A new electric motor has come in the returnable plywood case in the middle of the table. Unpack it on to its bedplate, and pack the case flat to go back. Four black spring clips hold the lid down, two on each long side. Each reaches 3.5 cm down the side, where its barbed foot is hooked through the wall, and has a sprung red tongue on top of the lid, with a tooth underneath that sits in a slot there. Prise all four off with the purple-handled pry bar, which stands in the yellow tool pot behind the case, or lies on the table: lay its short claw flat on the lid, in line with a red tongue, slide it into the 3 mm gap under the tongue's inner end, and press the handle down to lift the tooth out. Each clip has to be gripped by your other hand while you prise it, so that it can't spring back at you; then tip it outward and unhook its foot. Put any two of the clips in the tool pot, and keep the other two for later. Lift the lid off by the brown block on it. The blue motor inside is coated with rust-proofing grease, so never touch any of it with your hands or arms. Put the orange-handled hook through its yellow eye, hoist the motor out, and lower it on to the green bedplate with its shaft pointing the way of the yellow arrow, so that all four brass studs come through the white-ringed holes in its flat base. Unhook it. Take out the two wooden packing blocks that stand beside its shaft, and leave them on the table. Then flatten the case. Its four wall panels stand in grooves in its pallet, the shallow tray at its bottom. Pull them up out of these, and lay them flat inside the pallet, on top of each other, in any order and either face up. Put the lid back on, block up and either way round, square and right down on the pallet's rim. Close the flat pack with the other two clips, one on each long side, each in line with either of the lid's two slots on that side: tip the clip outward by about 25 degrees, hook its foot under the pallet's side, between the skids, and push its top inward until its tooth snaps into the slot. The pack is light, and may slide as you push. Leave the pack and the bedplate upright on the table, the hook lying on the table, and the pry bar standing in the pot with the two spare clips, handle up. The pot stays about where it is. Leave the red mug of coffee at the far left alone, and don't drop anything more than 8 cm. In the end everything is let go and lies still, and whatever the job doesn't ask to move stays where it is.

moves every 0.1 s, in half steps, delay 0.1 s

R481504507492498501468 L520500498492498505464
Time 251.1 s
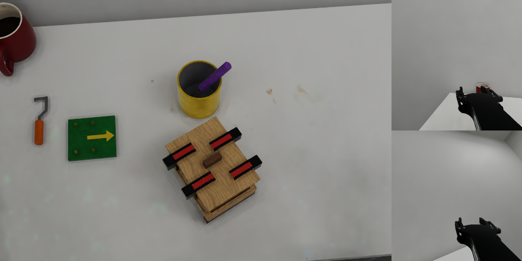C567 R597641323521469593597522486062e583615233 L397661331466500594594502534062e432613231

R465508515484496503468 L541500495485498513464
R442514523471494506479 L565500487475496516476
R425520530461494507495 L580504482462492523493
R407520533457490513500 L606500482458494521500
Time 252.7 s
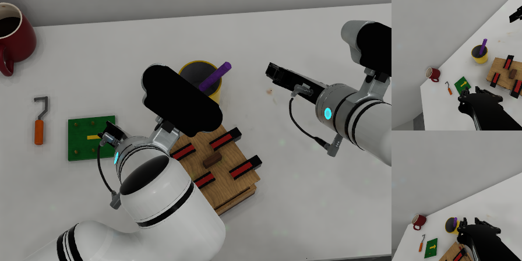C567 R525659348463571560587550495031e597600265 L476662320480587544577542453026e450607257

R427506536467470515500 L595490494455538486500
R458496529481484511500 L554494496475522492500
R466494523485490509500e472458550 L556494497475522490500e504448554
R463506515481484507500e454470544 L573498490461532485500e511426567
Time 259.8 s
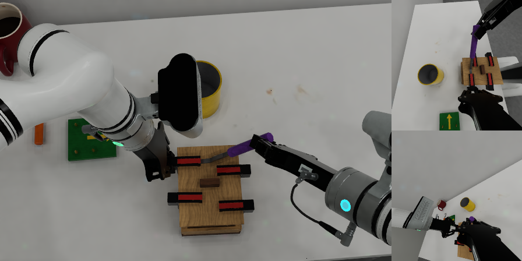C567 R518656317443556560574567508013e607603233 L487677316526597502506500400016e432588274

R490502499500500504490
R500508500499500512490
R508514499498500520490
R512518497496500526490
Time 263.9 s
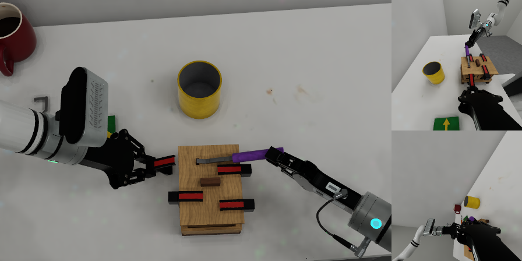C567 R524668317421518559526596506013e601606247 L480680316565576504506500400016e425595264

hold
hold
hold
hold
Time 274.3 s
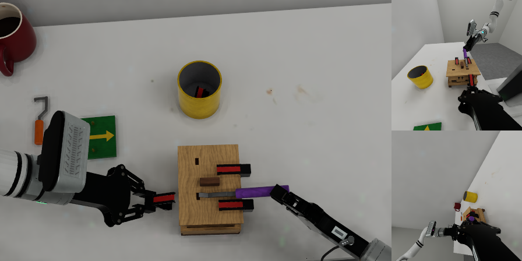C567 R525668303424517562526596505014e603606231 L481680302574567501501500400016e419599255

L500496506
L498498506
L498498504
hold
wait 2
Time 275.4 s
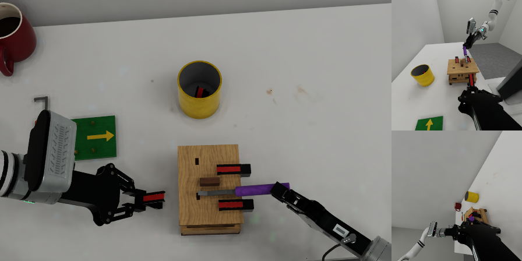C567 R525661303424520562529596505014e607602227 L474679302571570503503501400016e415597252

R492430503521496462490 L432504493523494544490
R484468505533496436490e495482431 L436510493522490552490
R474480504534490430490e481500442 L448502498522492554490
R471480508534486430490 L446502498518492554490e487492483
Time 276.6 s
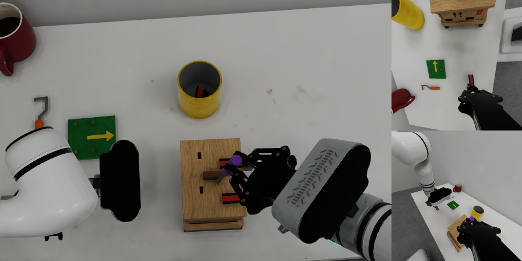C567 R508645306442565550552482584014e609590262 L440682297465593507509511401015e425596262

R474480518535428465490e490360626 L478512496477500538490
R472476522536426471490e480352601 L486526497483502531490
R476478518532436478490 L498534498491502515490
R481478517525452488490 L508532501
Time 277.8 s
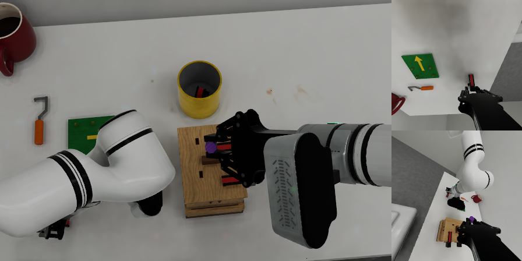C567 R501641310434568531488450586014e604560288 L435688297445584495507499400027e443596270

hold
hold
hold
hold
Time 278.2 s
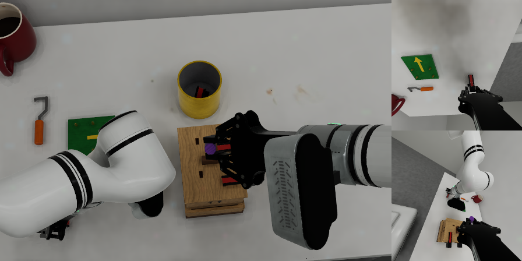C567 R501641310434568531488450586014e604560288 L435688296446584495507499400027e443596270

L512482503
L524464504
L547446510510506481500
L563434513519510463500
L561428511522512456500
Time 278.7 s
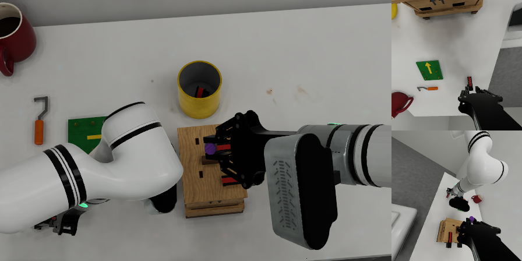C567 R501641310434568531488450586014e604559288 L445680298454589501504503400027e438594270

L559428513522512452500
L561430513522512450500
L563430513522512450500
L565430511522514452500
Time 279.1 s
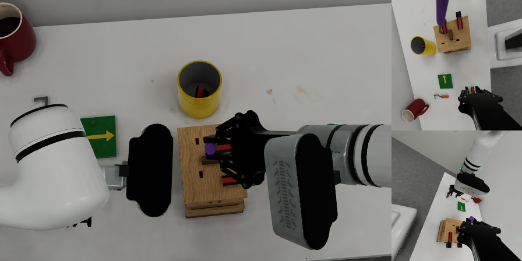C567 R501641310434568531488450586014e604559288 L462664301495598521498521402027e418592262

L565432511522512452500
L567432511522512450500
L567432511522512450500e444494423
L567432509520512449500e454496420
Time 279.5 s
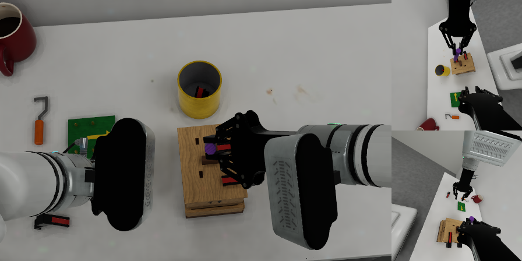C567 R501641310434568531488450586014e604559288 L476651304528590534498536407027e408592251

L567430511520512449500
L571454520518508455500
L576478526515506461500
L562508525506502476500
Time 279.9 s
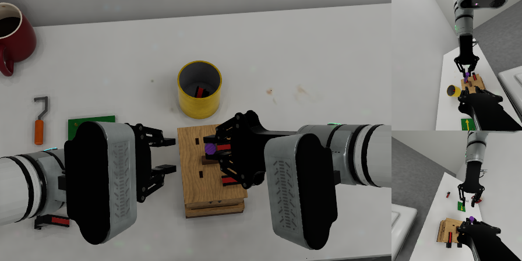C567 R501641310434568531488450586014e604559288 L493639308561567542504551414027e404594239

L542526523499498492500
L521518516
L512502505
hold
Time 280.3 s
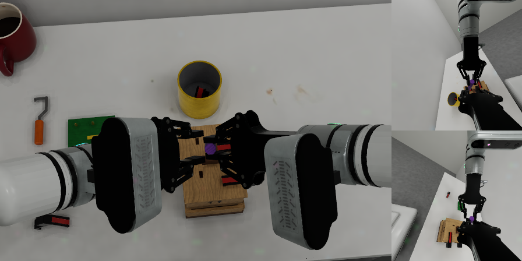C567 R501641310434568531488450586014e604559288 L498642311563565542507550414027e408598239

hold
hold
L509510507500502496500
L517518511500504494500
L521520514501502492500
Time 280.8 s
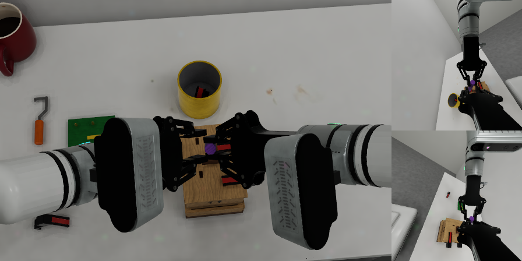C567 R501641310434568531488450586013e604559288 L500644312565564542506550414027e409599240

L525518512501502492500
L515512507500502494478
L506502502500500498478
L500500502500500500487
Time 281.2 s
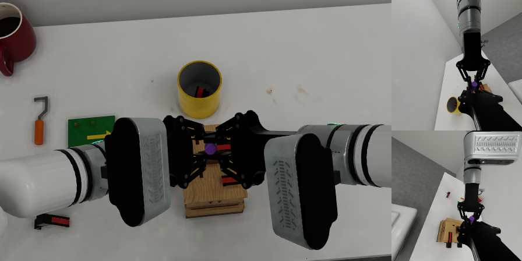C567 R501641310434568531488450586013e604559288 L503646313568561541507550414016e411600240

L500500500500500500493
L500500500500500500493
L500500500500500500493
hold
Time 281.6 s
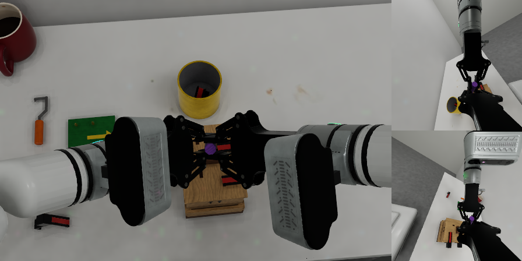C567 R501641310434568531488450586013e604559288 L503646313568561541507550414013e411600240

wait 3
R500500500500500500518
R500500500500500500518
R500500500500500500515
hold
hold
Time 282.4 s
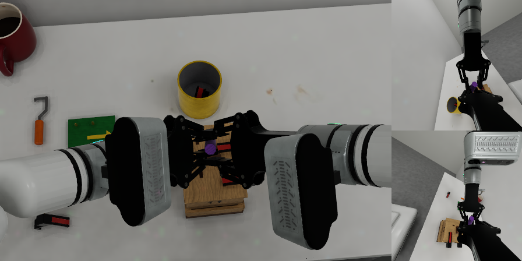C567 R501641310434568531488450586030e605559287 L503646313568561541507550414013e411600240

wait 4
R511488493
R523476488
R541482491501508490500 L492502499487482491490
R550492496501514482500 L486504499475464482490
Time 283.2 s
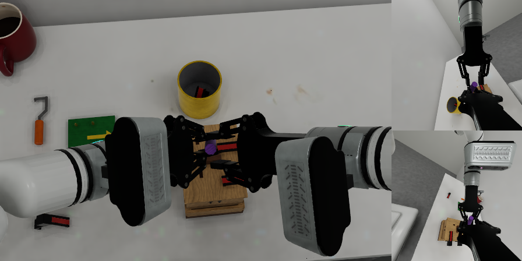C567 R506638308436570532489450586030e604557288 L502646314567561542514546412013e412602237

R542528505500522472500 L482508495464448473490
R535562517497530462500 L478508494457438464490
R525580512481524464500 L479510492455434460490
R523584512468518469500 L479510492455432458490
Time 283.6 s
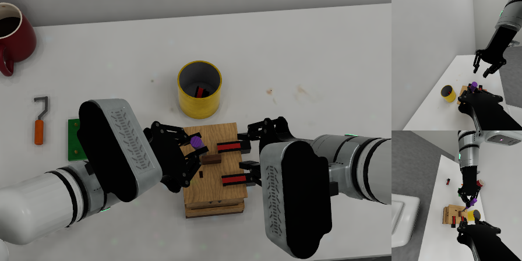C567 R514648309460584536493458590030e594554293 L497648313561560553558511420013e420608225

R527574518458510479500e436442523 L478508494458432454490e560522429
R519560508453500488500e445442516 L476508496460432453490e553512434
R504524520474506498500 L484506497480462474490
R501530516474506498500 L488504497480462472490
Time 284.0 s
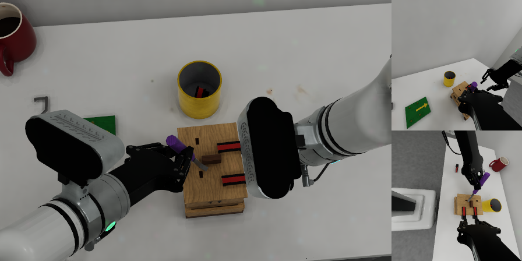C567 R519661312472595514493484598030e583550298 L493650312553558561584473452013e432612211

R508554505462494495500 L480504498469442455490e548500452
R508556503472504498500 L476514496464432445490e555494444
R501552488486506501500 L474518496470436447490
R501530490 L490534497480460468490
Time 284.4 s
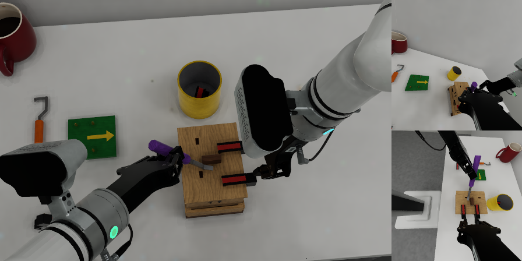C567 R520670313474596498490500599030e581556298 L489652311545556570578437500013e441612203

R500510498 L506546500493484487490e496498494
L508528501e474500504
L496512500
hold
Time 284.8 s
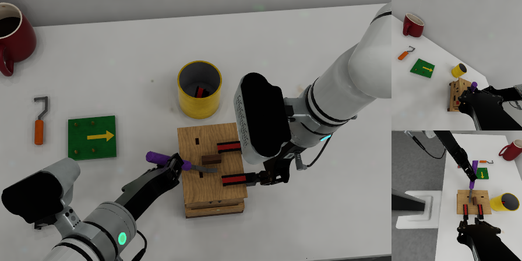C567 R520671313474596497490500599030e581559298 L489658311543556571574433508013e444611200

hold
hold
R502488502 L498482500
R504472502498500498500 L498466500
R473466510499500488500 L466466501500504500490e426492516
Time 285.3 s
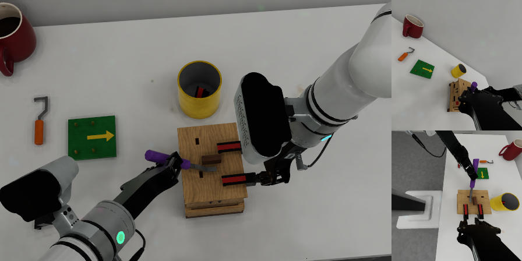C567 R521669313474597497490501599030e577558299 L489654311543555571574433507013e439610201

R441472515500498480500 L436478501498506500490e376478524
R417478511498494478500 L416488501501512508490
R419484508496496478500 L420488500502512504490
R440500499497496484500e403530486 L432494501500508504490
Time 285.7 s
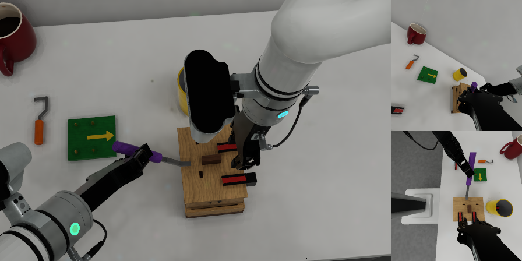C567 R508664318490599496491503600030e561557299 L476650312547555569573432504013e422606204

R462514493499496490500e439534485 L444498500
R491516493498498494500 L474498500
R496504496 L490500499e481488507
Le490494505
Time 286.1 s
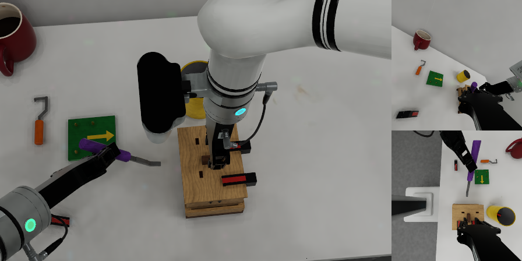C567 R503666317494600495490504599030e550561298 L469650312547556568574433504013e412600206

hold
hold
hold
R498512500
R498526500
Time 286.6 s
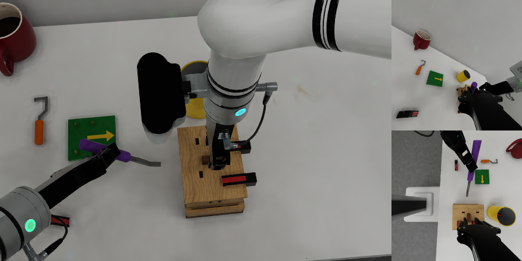C567 R503667317494600495490504599030e550562297 L469650312547556568575434503013e411599206

R496534498
R498534496
R498522496500498500470
R500508498500498498470
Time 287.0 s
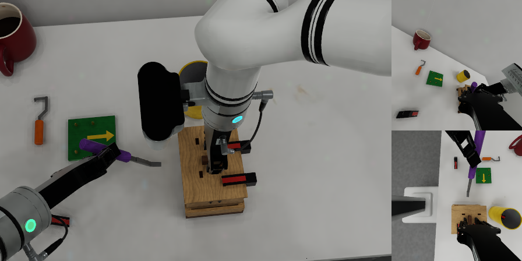C567 R503673316494600495489504599019e549565296 L469650312547556568575434503013e411599206

R500502502500500500482
R500500500500500500492
R498500500500500500492
R498500500500500500491
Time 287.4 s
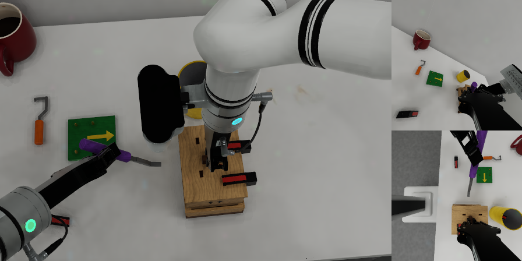C567 R503673317494600495489504599010e548566296 L469650312547556568575434503013e411599206

hold
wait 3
R500504496504500500492
R501508492508500501492
R499506486506502500491
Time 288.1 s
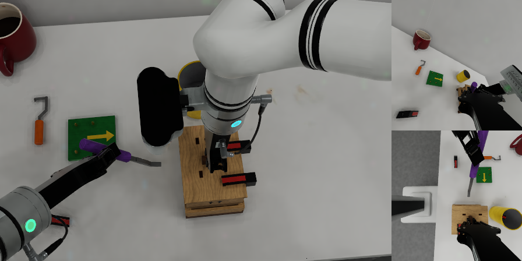C567 R503673316494600498490501599010e549565296 L469650312547556568575434503013e411599206

R498504478
R495504467498504500492
R493504459
R493504457496502502492
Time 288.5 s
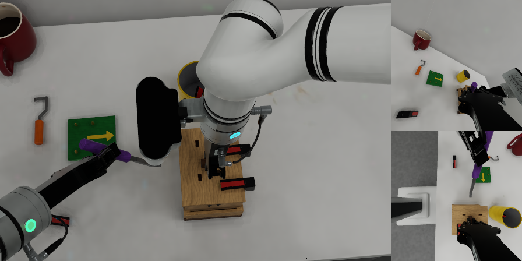C567 R502673314494600501493499600010e550563297 L469650312547556568575434503013e411599206

R495504459496504500491e508504501
R497502462
R497504466498502500491
R498504474498502500521
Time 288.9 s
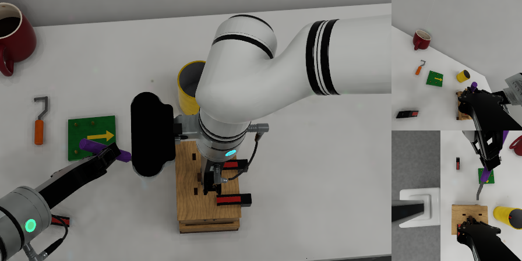C567 R501673309494600501495499600010e550563297 L469650312547556568575434503013e411599206

R499502482496500500521
R501502486496500500517
hold
hold
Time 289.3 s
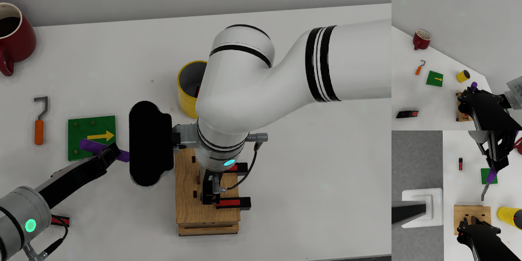C567 R501674306494600499495501600029e550562297 L469650312547556568575434503013e411599206

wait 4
R500484502
R500468502
R521468512499500508500
R545476520501500516500
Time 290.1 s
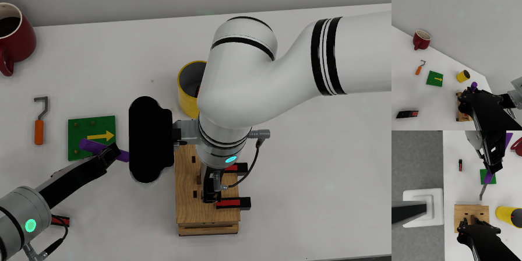C567 R501670306493600499495501600030e554561298 L469650312547556568575434503013e411599206

R570498534500502520500 L514506501
R575512538500502522500e629526496 L526512502
R564516531499504516500e603532488 L544518502
R547512520499504512500 L550522502
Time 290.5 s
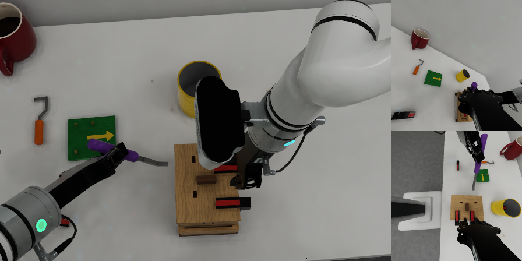C567 R515671312478598498494500600030e575561299 L473652312547556568575434502013e415603207

R519506510499504508500 L556522500
R508502503 L554522500
L546518502e538520507
L538516501e525514508
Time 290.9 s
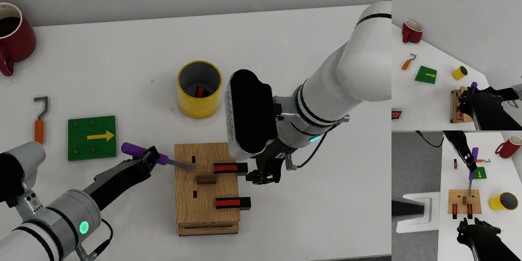C567 R518671313475597498496501600030e581563298 L484656312547556568575434503013e424608207

L520508504
L508502503
hold
hold
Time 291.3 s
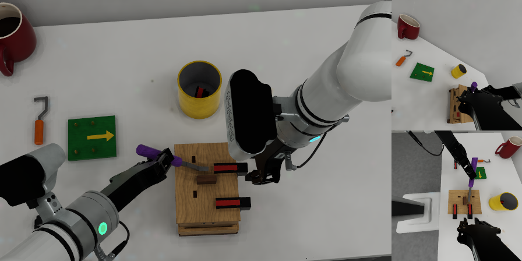C567 R518671313475597498496501600030e581564298 L486657313547556568575434503013e426609208

hold
R496512502 L502508504
R494524504 L506516506498502498490
R492532499 L508516505
R492532499 L506512500
R494520498500500498477 L504508498
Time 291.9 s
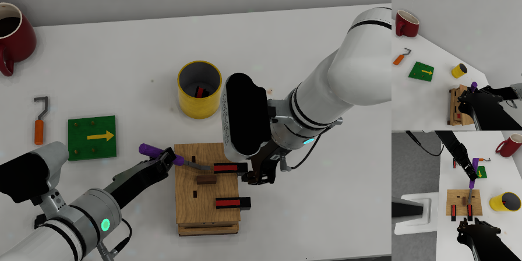C567 R516676314475597499497500600030e579566297 L487660314548556567574433503013e426610210

R498508498500500498477 L502504498
R498502500500498500486
R498500500500498500492
R498500500500500500492
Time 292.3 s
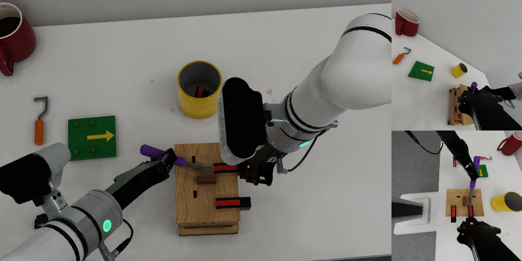C567 R516677314475597499497501600016e578568297 L487660314548556567574433503013e426610210

R498500500500500500492
hold
hold
L504500500
L508500501500500498490
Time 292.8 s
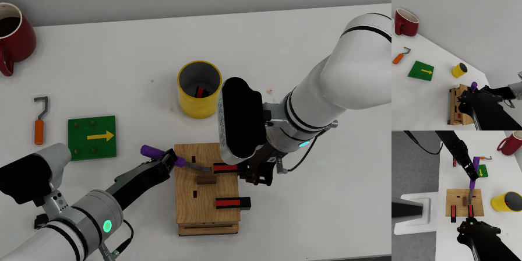C567 R516677314476597499497501600016e578568297 L487660314548556567574433503013e426610210

L512502501e496498506
L512502501500500496490
L502504500503500490490
L494510500502500480490
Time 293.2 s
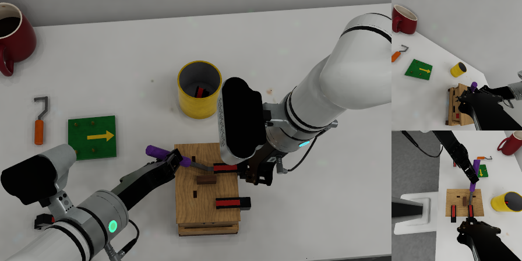C567 R516677314476597499497501600016e578568297 L489660314550554568571430503013e422608212

L490512499500500476490
L490514499500500476490
L490514499500502476490
L490514499500502476490
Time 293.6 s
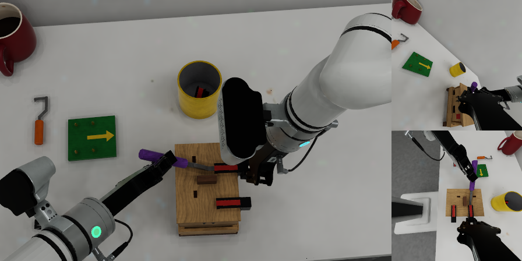C567 R517677314476597498496501600016e578568297 L487663314559543569556417504013e410601223

L492512501502504478490
L494512502504504478490
L496512502506504480490
L498514502504502478490
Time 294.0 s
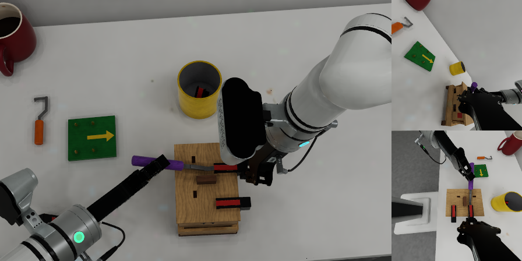C567 R516677314476597499496501600016e578568297 L485666313566531568540409503014e407597238

L500514502504502478490
L502514502504502478490
L502510502501500486490
L502504502502500494490
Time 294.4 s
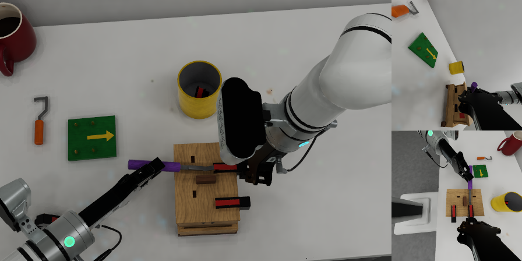C567 R516677314475597499496501600016e578568297 L484669314570521568527404502014e414602242

hold
hold
hold
hold
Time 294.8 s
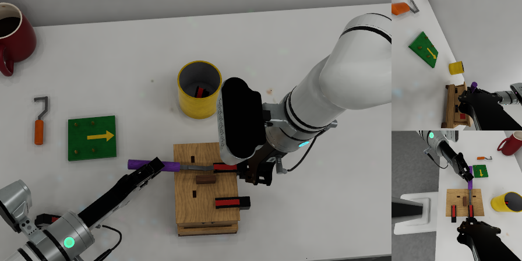C567 R516677314475597499496501600016e580569297 L484669314570520568526403501013e416603242

hold
R502504500499500512490
R504508500500500524490
R506510498498504528490
R506508498498504528490
R506512498498504530490
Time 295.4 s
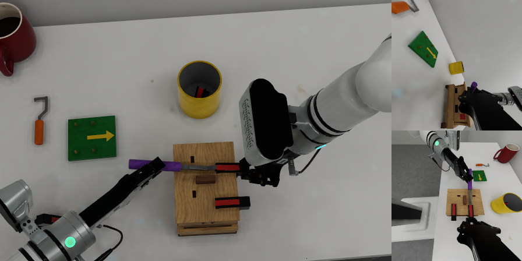C567 R516678314458591498495499600016e589575292 L484669314570520568526403501014e416603242

R508514499496504530490 L500502498
R508516499494504530490
R508516497495504532490
R508514497497506518490e509546463
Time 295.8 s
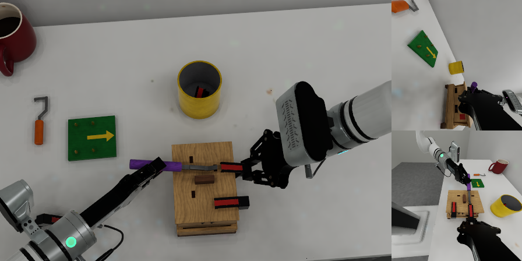C567 R517680314439579497494499600016e596585283 L484669314570520568526403501013e416603242

R508512497496506504490
R512508497
R516506499
R524506500
